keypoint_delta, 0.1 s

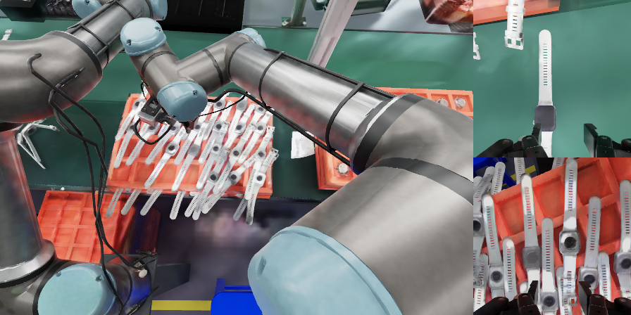R -165 622 363, 1 100 -1, -90 1 44, 50. L -350 682 715, 1 100 0, -98 1 20, 53. Camera 755, 0 92 39, 100 0 0

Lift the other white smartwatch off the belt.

R506495499504500498495500502 L509503499504500499495500501
